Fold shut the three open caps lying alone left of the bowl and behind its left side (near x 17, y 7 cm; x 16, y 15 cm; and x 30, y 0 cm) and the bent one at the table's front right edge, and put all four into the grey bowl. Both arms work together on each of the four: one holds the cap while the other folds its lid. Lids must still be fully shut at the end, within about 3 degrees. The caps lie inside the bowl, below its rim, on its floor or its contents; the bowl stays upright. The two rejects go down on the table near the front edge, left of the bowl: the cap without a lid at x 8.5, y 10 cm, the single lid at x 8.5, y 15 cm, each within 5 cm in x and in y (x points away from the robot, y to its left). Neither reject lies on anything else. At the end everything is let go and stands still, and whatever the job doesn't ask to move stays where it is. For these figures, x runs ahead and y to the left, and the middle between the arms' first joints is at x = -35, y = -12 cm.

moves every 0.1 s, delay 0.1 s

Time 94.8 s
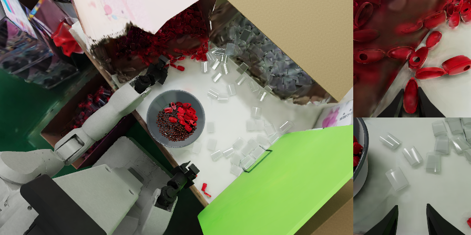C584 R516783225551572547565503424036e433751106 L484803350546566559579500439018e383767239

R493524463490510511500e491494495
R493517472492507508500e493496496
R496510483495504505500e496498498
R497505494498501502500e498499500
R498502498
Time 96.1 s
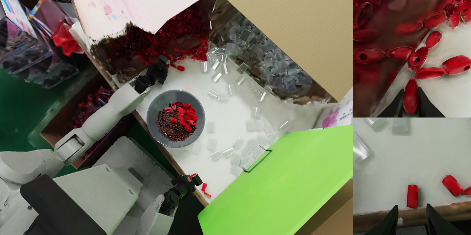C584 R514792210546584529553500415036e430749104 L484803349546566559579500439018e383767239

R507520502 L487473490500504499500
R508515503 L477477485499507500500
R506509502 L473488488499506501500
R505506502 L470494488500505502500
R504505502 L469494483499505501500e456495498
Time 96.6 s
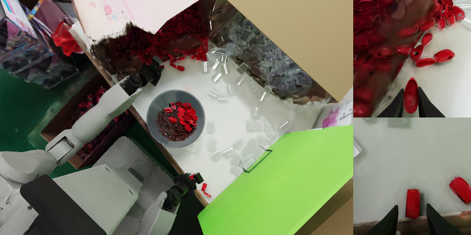C584 R516799211545584528553500415036e432750105 L477792344550566555574499433018e372766238

R503506501 L467492478499506500500e451492496
R503504501 L474497486500504501500
R503504501 L474500486500503502500
R503504502e510502499 L472499482499503501500
R503505502e510502499 L468496477499504500500
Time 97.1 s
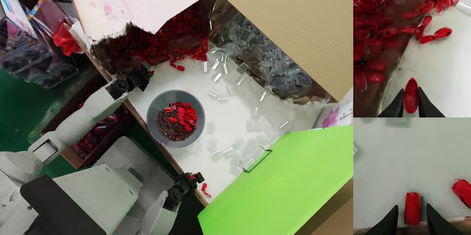C584 R517802211545584528553500415036e433751105 L465790336554567550569498428018e355764236

R503503501 L472501486e463488498
R502501500 L474506485500503501500e461486500
L472506483501505501500
L467505481501505501500
L473508485500503502500
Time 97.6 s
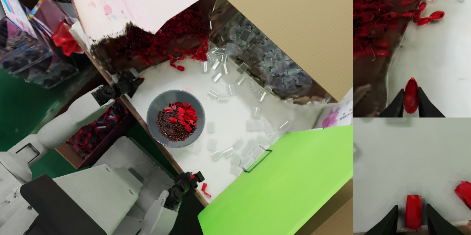C584 R517803212545584529553500415036e435751105 L452790327558567547564498424018e338758234

R501500500499501500495 L482514489500504501500
R501500500499501500495 L488516494501506500500e475485510
R501500501500500500492e506501498 L488517496502506500500e476485513
R500501500500500500492e506500497 L492518501501503502500
R500501500500500500492 L499515502
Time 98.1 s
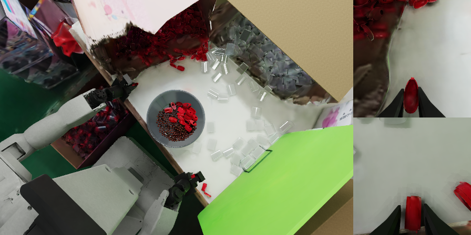C584 R517802212545584528553500415027e435751105 L445796324561567543558500419018e326751235

R501500499499500500492 L506511501
R500500500500500500492 L506505505
R501500500500500500492 L505504505
R500500500500500500493 L503503504
R499500500500500500495 L503505502e500500506
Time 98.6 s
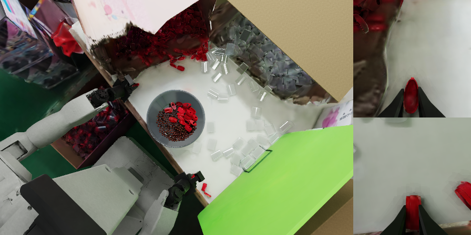C584 R517803212546584528553500415015e436751104 L446801324560568543558500419018e327752236

R499500500500500500495 L504505502e501500507
R500500500500500500506 L504505503
L501502505
L501500504
L500499502501500500514
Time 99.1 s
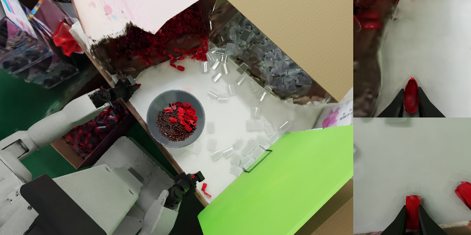C584 R517803212546584528553500415014e436751104 L447803324561568542558499418018e327752238

L500499502501500500513
L500500501500500500509
hold
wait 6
R499490499500500500490 L495490497
R497480499 L490480493
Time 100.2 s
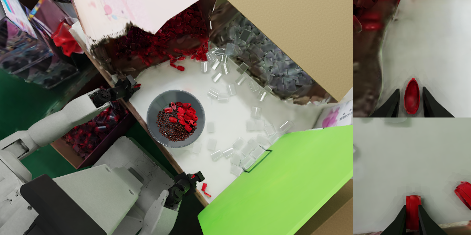C584 R517803212546585528553499415014e437751104 L447803325561567542558499418030e327752238

R496476502506496502490 L488469488503504498525
R495478505513493503490 L488468484505507497525
R497489499508494502490 L491482488503506499514
R499491499507494501490e529486470 L499481489505508498500
R494488508512492503490e535484468 L507473488508512495500
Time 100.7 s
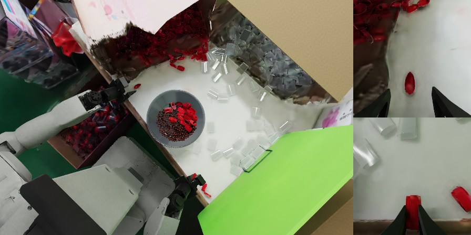C584 R517794213541581541558511419014e440747097 L443790320566563541552502414054e318746237

R495489508511492502490e534485470 L507475489507511495500
R499488504509493500490 L507478488506510497500
R496486511511493502490 L512475487506511496500
R493487512510494503490 L513474486506511496500
R493486514510494502490e521493490 L516472486507511496500
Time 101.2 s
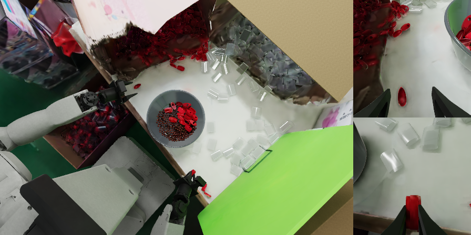C584 R514788218532573560566528431014e452742087 L448778315577553535536509407054e312740243

R493484518511493502490e523494491 L518473486507512496500
R494484517510492502490 L519474486507512495500
R493480525512492503490 L523469487509513494500e503498517
R490475534516491504490 L527466485510515494500e506500521
R489472541517491503490 L530466483510517493500
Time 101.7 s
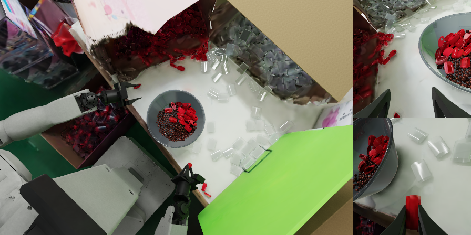C584 R510779228519560578572545447014e460741085 L458765308587543523516520403054e311737252

R490472542517491503490 L529467486511517493500
R492476540515492503490 L523475491510515495500
R495478536513493502490 L519481493509513496500
R496480533511494501490 L516484494508511496500
R494480534512494502490 L515487494507511496500
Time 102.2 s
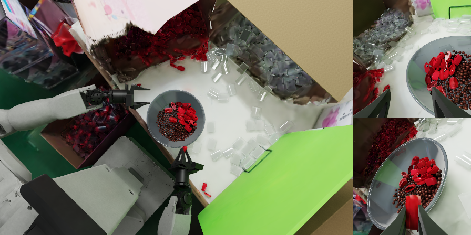C584 R504767247504538592575560472014e467748094 L470752301595531505493535406054e315736264

R494480534512494502490 L514488494507511496500
R494481534512494502490 L513489495508511496500
R495481535512494502490 L512490496508511496500
R495481536512494502490 L512492496508511496500e512503512
R496481535512494501490 L511493496508511496500e513504511
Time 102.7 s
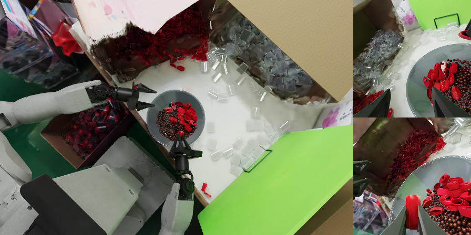C584 R500759263491519598575566494014e472755106 L476748297596525489478547415054e319736271

R497481534512494501490 L511493496507511496500
R497482535512493501490 L511493495507511496500
R497483533512494501490 L510494497507510496500
R498484531511495501490 L508495498507510496500
R498486527510495501490 L506497498507509497500
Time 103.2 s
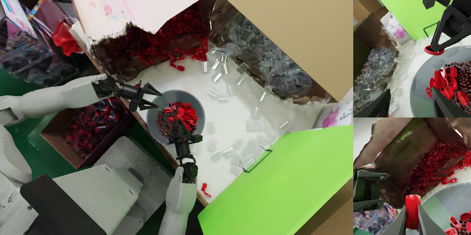C584 R497750279480498598572567516014e478761121 L481745294594521473466559427054e325737277

R497489523508496501490 L505498499506507498500
R499490519507497500490 L505498499504506498500
R498492515505497500490 L504498499503505498500
R499496509503498500490 L506500498503504498500
R500498504 L507500496503504499500
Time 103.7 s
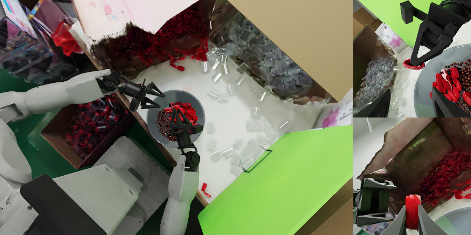C584 R496746288474486596570565528014e480763131 L483744294591520465461566436054e329737281

L508501495502504499500
L508499496502503499500
L507500497502503499500
L507500496502503499500
L505500497
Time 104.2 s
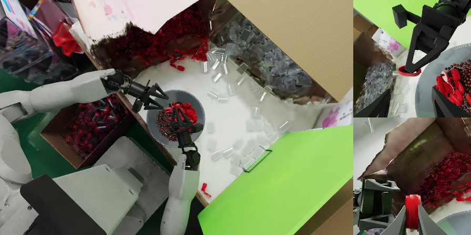C584 R496746288474486595570565529014e480763132 L486745292589521460458569442054e333739282

L503499499
hold
hold
hold
L500501498
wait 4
L509504499497504501500
L516506498494507503500
L517502502495505502500
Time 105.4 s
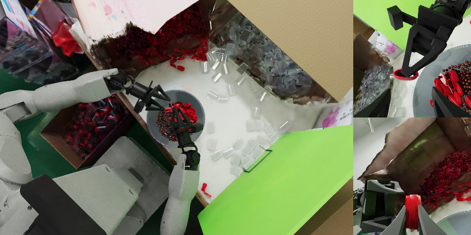C584 R496746288474485595570565529014e480763132 L488747290587522455454567442054e336740283

L515496502
L512497499499501499500
L509500497
L508501496
L507500497
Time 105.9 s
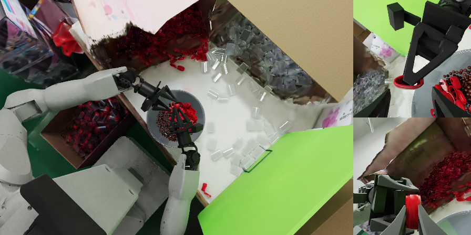C584 R496746288474485595570565529014e480763132 L494748289585520451451565442054e344743284

L507500498
L506500499
L506500499
L506500498
L506500498
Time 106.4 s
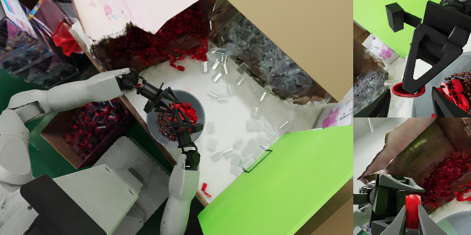C584 R496746288474485595570565529014e480763132 L497748288585520451451565442054e347745284

L503500499
hold
L500500502500500501493
L500500502500500501493
L501499502500500500486
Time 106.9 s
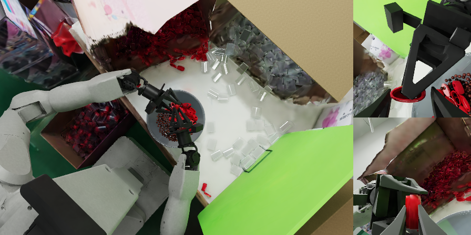C584 R496746288474485595570565529014e480763132 L498748287585520451451565442049e348745284

L501499501500500500491
L500500500500500500495
hold
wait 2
L500500500500500500493
L500500500500500500493
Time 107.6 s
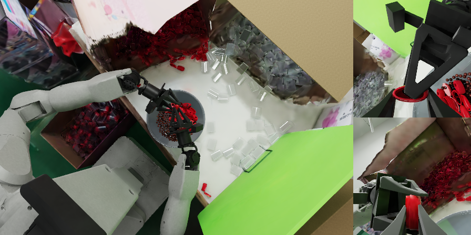C584 R496746288474485595570565529014e480763132 L498748287585520451451565442040e348745284

L500500500500500500493
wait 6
R501500500500500500514
R500500500500500500513
R500500500500500500511
hold
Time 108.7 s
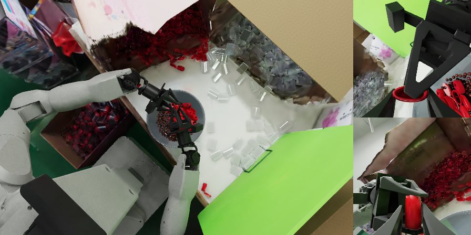C584 R496746288474485595570565529025e480763132 L498748287585520451451565442040e348745284

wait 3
R502500493
R504501487
R505503482
R505505479
R503507475498502497525 L491505504496494504490
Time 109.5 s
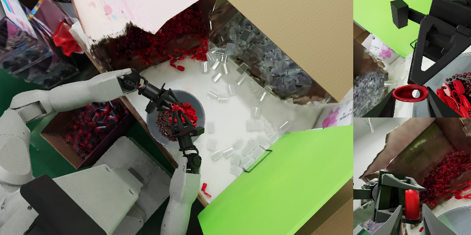C584 R498746284474485595570565529026e480762128 L498748287585520451451565442040e347745283

R502508471497504493525 L482510508493488509490
R499510467496505487514 L473516508491486511490
R497512467495506483500 L470521507491487511490
R496512468495506482500 L469521508491487511490
R496510470495505482500 L467522509491486511490
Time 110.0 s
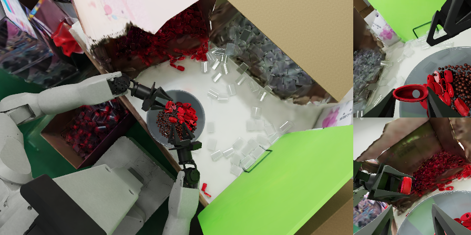C584 R498750271480495598584551520050e480757113 L489754292590528466456550425040e336742280

R496508474495504482500 L466522509491487510490
R496505478496503483500 L466524508490488510490
R497502486498501489500 L477518504493492507490
R497502486497501489500 L478517505494492506490e483496486
R498503484496501485500 L475518508493489507490
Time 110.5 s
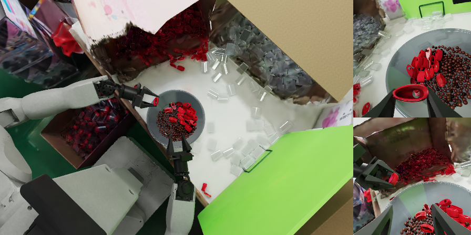C584 R497753260486506599595527512050e482749100 L476763297590538479466532411040e323737274

R496501486497500488500 L478515507494491506490
R495503484496501489500 L476521502493492507490
R496503482496502486500 L474522505492490508490
R493502484496500489500 L478518507494491507490
R494504482496501488500 L478522505493492508490
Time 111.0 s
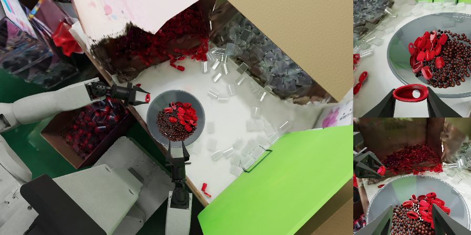C584 R496754253491515598600505508050e485743092 L465771302588546491480518404040e316735268

R496504479496502485500 L477524507492489508490
R494503482496501489500 L481519508494491506490e493501485
R495504490497500496500 L482523504493491508490
R499502498 L482528506491488510490
L484532509491486512490
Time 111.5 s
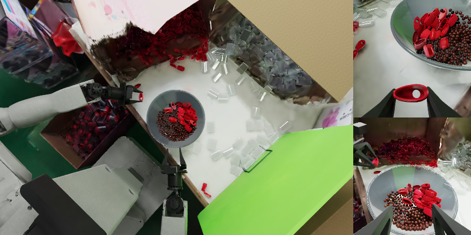C584 R494756246496522598599489506050e487737085 L456781305582557498494505400040e313735262

L487533509492487512490
L498528506494490509490
L506523503496493506490
L510517503498495504490
L506508504499497502490
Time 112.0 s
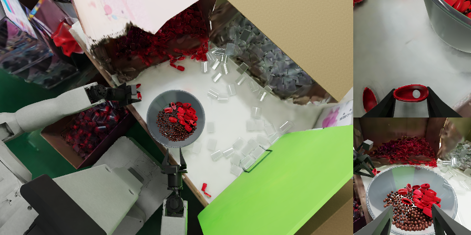C584 R494756246496522598599489506050e487737085 L452795308571570505513495401040e317740258

L506507503
L506509501
L506509502
L506507501
L505505502
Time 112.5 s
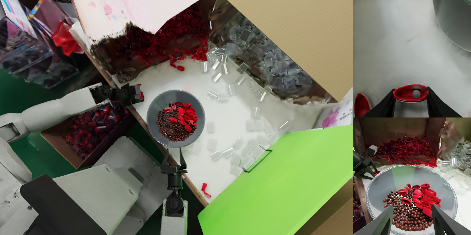C584 R494756246496522598599489506050e487737085 L454800309570571506515494401040e321743257

L505506501
L505506501
L505506501
L503503501
L502500501
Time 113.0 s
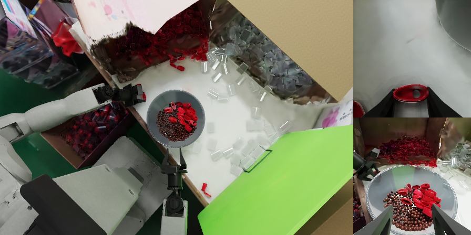C584 R494756246496522598599489506050e487737085 L456802309570571506515494401040e323745257

L501499501501500500514
L501500500501500500513
L501500500500500500511
hold
hold
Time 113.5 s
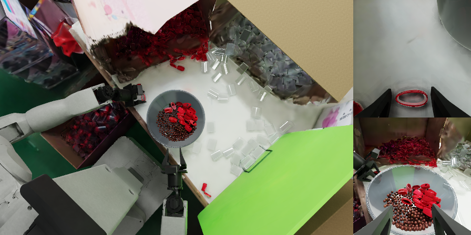C584 R494756246496522598599489506050e487737085 L456803310570571506515494401051e323745257

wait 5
R499499500501499500500e499500500
R499497501502498498500e497502501
R497495503502496495500e494504502
R496492504503495492500e491507504
R494491505504493490500e488509506
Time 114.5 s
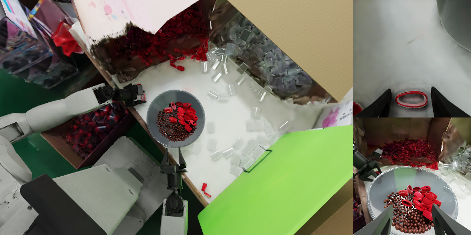C584 R493754247494520598598484510050e485738086 L457802310570571506515494401051e323745257

R494491505504491488500e486511508
R493494505503490485500e484512509
R494497505502490483500e481513511
R494501503501489482500e479514513
R497507501498489480500e477515514
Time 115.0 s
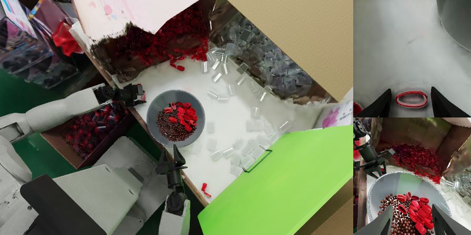C584 R489751249481520596587458526050e478743090 L457802310570571506515494401051e323745257

R501514499495490478500e476515515
R504520497492490478500e476515517
R509525493489491478500e475514518
R515530490486493478500e474514519
R521533485484494478500e474513519
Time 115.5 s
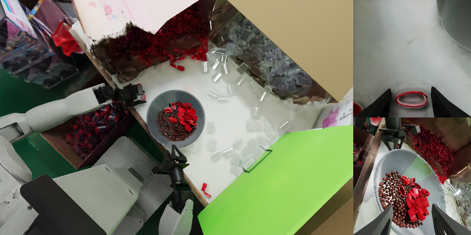C584 R491762246476543587557433548050e467750097 L457802310570571506515494401051e323745257

R525535480481495479500e474512520
R530535474479498480500e474511520
R533533470477500482500e475510520
R533531464476501484500e476509520
R533526461476503485500e477508520
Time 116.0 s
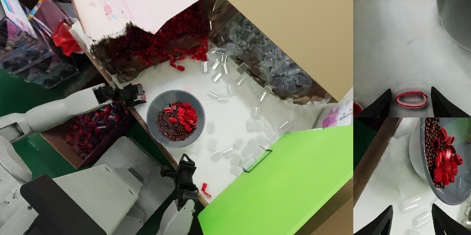C584 R506780233495578562529442576050e455756107 L457802310570571506515494401051e323745257

R532521458476504487500e478507519
R527517457477505490500e480506518
R525513458478505491500e483505517
R520508460480505493500e485504515
R515505465483505495500e487503513
